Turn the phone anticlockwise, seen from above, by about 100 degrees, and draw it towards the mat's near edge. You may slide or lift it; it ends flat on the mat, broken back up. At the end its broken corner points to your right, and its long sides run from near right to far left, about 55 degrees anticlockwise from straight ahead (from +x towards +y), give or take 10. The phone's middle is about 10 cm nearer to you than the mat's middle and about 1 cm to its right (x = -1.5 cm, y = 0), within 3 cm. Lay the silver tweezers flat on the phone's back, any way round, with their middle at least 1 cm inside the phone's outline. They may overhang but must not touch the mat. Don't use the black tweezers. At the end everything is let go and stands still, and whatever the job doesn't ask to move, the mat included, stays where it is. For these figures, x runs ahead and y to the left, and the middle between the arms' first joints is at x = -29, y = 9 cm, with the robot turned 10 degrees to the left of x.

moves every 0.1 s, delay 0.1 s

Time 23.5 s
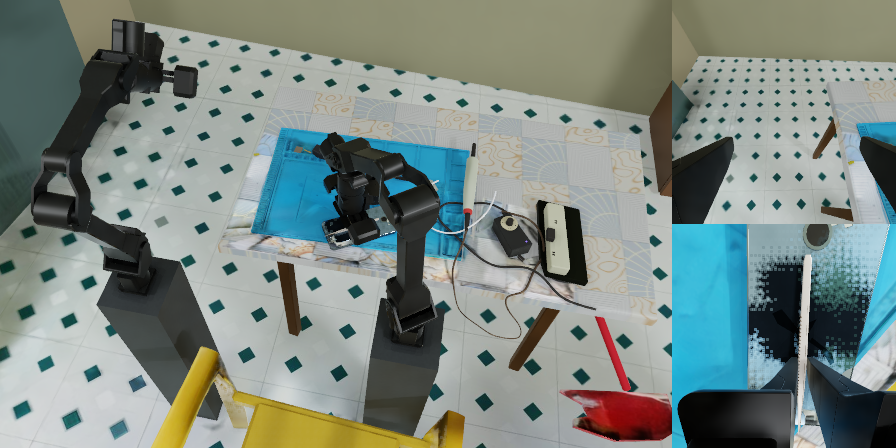C555 R502782441499600498542498409005 L403713494510563577599505484087

hold
hold
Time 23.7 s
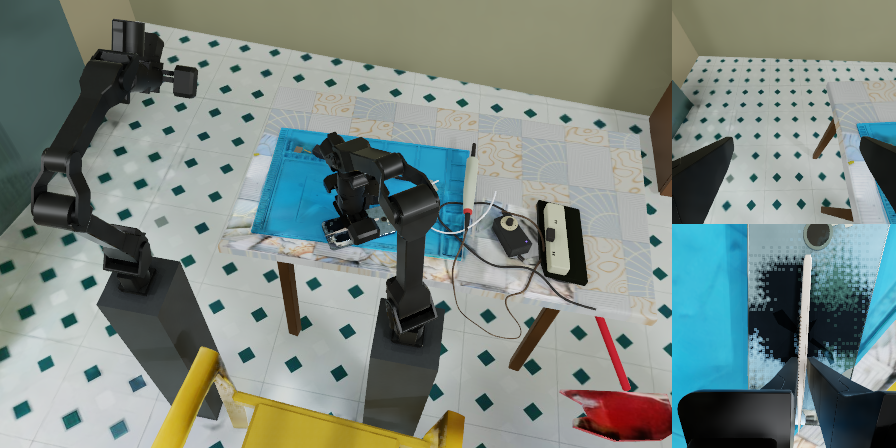C555 R502782441499600497542498409005 L403713494510563577599505484087

hold
R500501500500500500540
R500500500500500500540
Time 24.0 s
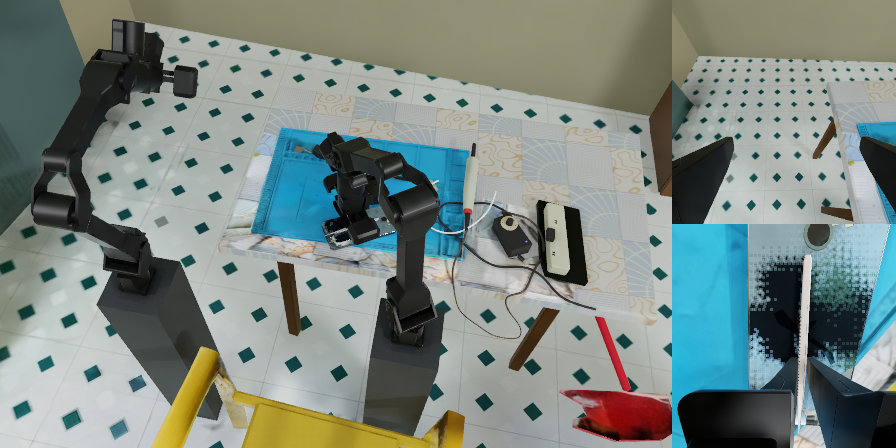C555 R502782441499600497542498409012 L403713494510563577599505484087

R501499500500500500540
R501498500500500500540
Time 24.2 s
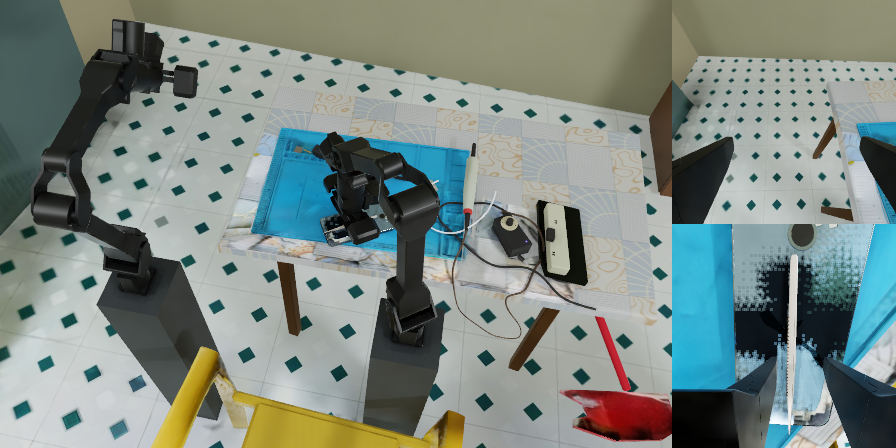C555 R502782441499600497542498409052 L403713494510563577599505484087

R502497501500501500534
R504497501500502500522
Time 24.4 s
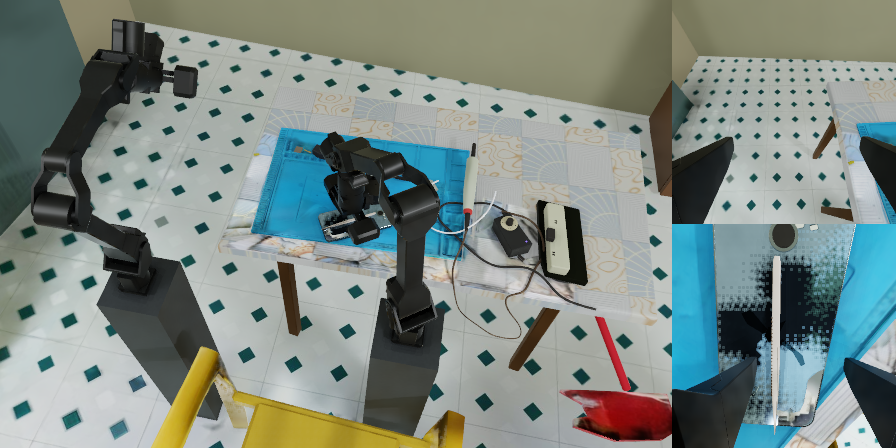C555 R502782441499600497541498409085 L403713494510563577599505484087

R505497502
R503499501
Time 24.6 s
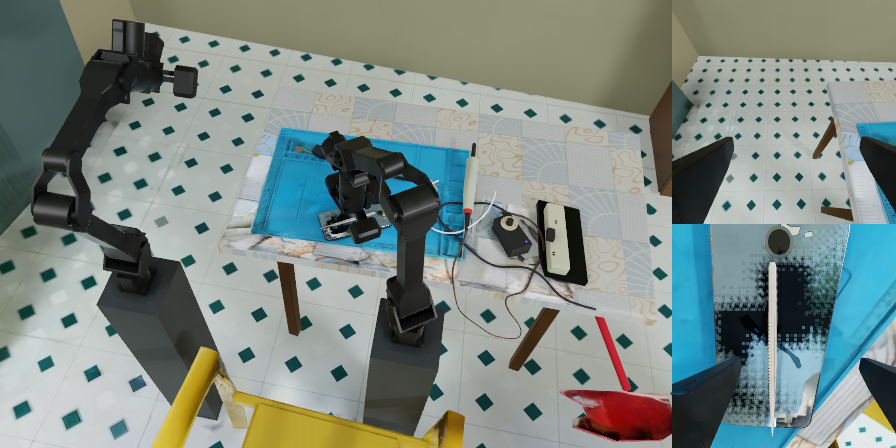C555 R503782441499600497540498408086 L403713494510563577599505484087

R503499501
R503499501500501500500
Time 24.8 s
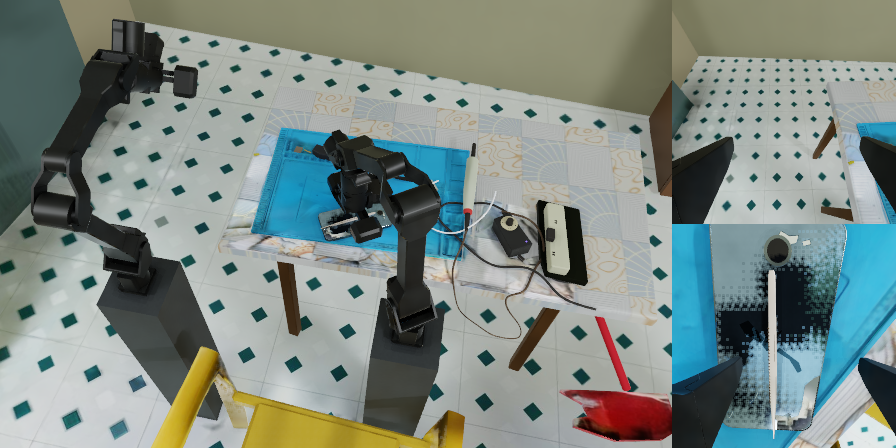C555 R504782441499600497540498408086 L403713494510563577599505484087

R504498501
R505498502500502500500
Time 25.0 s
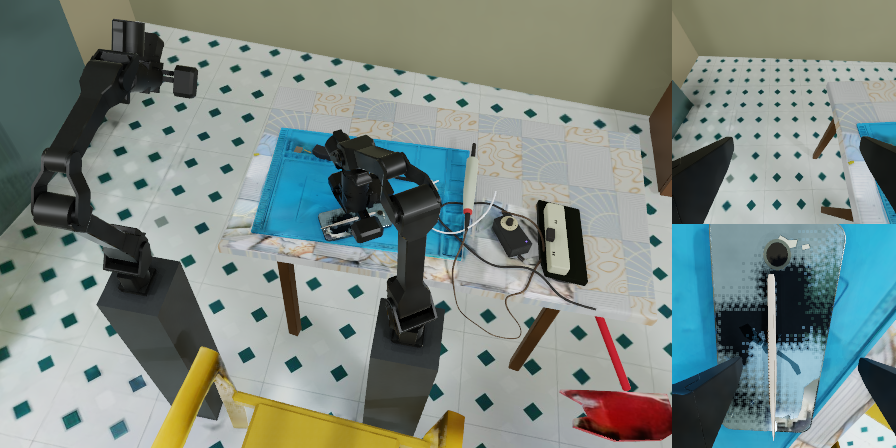C555 R504781441499600497539497408086 L403713494510563577599505484087

R504498502
R503498502501502500500
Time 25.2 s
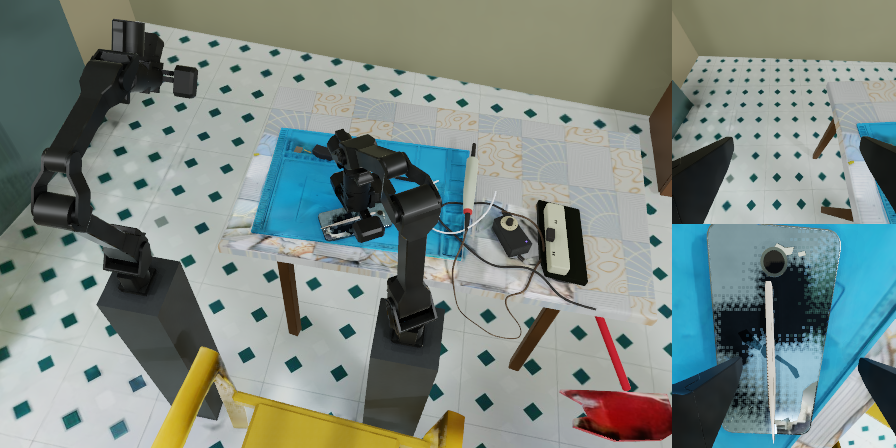C555 R505781442499600497538497407086 L403713494510563577599505484087

R504499502
R504499501
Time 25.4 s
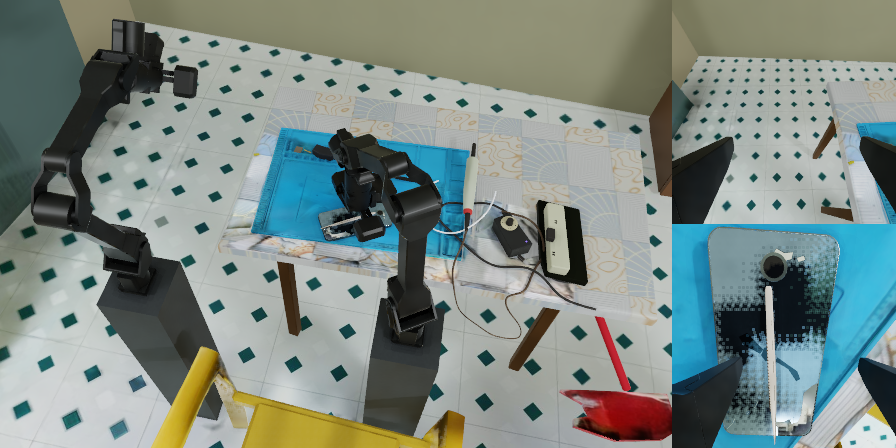C555 R506781442499600497537497407086 L403713494510563577599505484087

R503499501500501500500
R502499501
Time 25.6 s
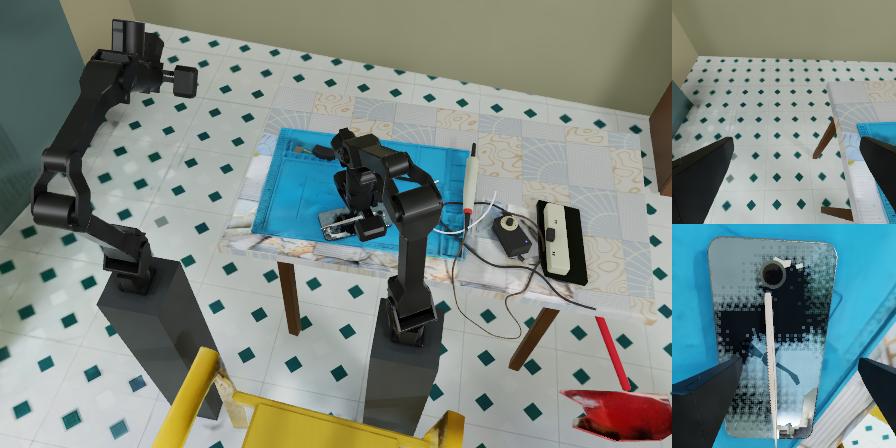C555 R507781442499600497536497407086 L403713494510563577599505484087

R503499501
R502499501
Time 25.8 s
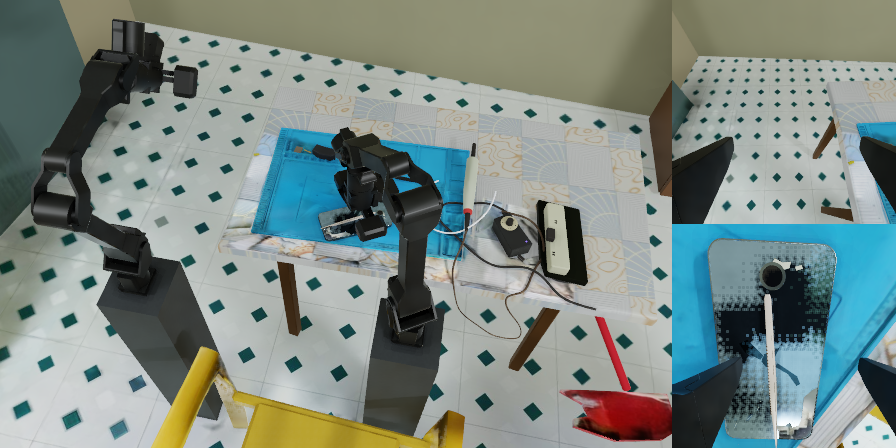C555 R507781442499600497536497407086 L403713494510563577599505484087

hold
hold
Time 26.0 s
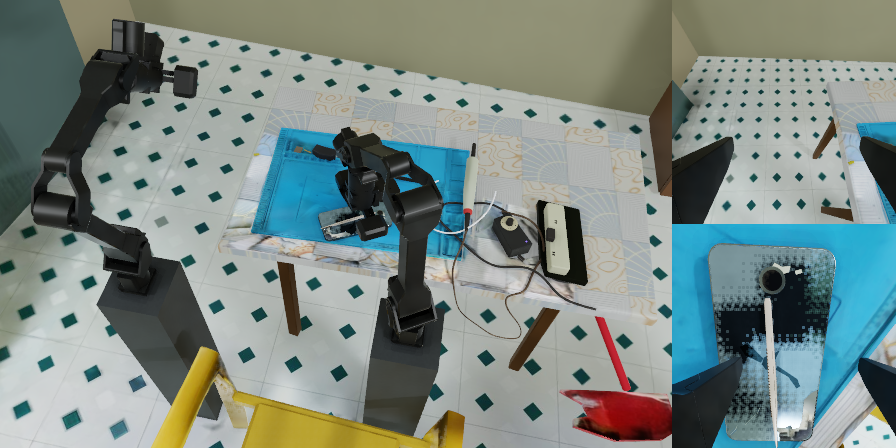C555 R507781443499600497536497407086 L403713494510563577599505484087

hold
R500498500500501500500
R499497501
R499498503
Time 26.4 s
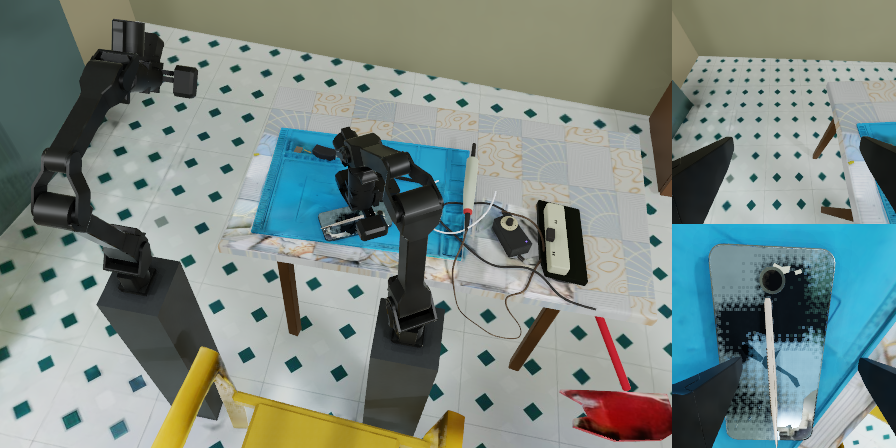C555 R507780443499600497536497407086 L403713494510563577599505484087

R498499504500501500500
R498499504
